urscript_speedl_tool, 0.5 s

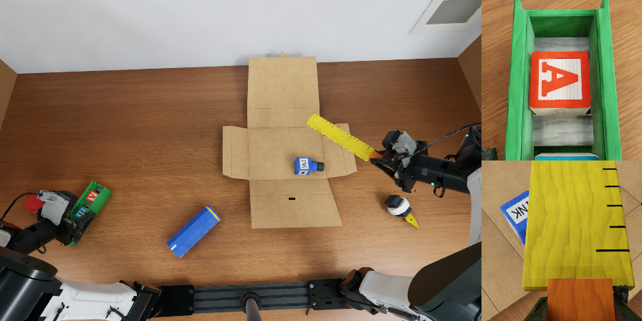R 323 605 245, -61 62 49, 62 -1 78, 20. L -447 755 150, 32 73 60, 89 -1 -46, 69. Camera 797, -1 93 37, 100 1 0

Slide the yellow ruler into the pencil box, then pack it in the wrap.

speedl(in_tool([0.000, 0.000, 0.000, 0.00, 0.00, 0.00]), a=5) # right
rq_move(215) # right
speedl(in_tool([0.000, -0.002, 0.028, 0.00, 0.00, 0.00]), a=5) # left
rq_move(78) # left
